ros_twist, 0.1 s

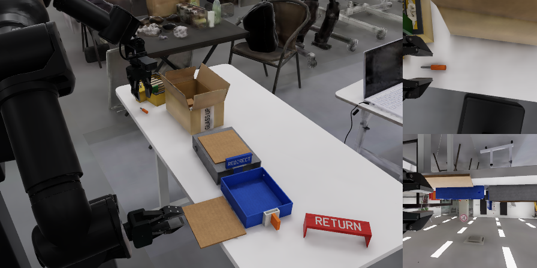R 259 -234 53, 100 -5 1, -1 0 100, 31. L 363 398 73, 2 -12 -99, -98 -19 0, 37. Camera 39 -869 761, 34 75 -56, 91 -42 0

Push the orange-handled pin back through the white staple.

right_twist: {linear: {x: 0.000, y: 0.000, z: 0.000}, angular: {x: 0.00, y: 0.00, z: 0.00}}
right_gripper: {position: 0.030}
left_twist: {linear: {x: -0.003, y: 0.000, z: -0.004}, angular: {x: 0.00, y: 0.00, z: 0.00}}
left_gripper: {position: 0.036}
